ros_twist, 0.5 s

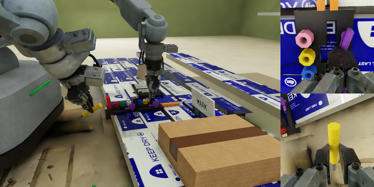R 244 -161 199, 20 49 -85, 3 -87 -49, 13. L 432 108 105, -2 6 -100, 26 -96 -6, 0. Camera 379 -722 448, 1 94 -34, 100 -1 0

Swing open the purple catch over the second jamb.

right_twist: {linear: {x: -0.003, y: 0.038, z: 0.044}, angular: {x: 0.07, y: -0.51, z: 0.49}}
right_gripper: {position: 0.000}
left_twist: {linear: {x: -0.001, y: 0.000, z: 0.012}, angular: {x: -0.01, y: 0.00, z: 0.00}}
left_gripper: {position: 0.000}
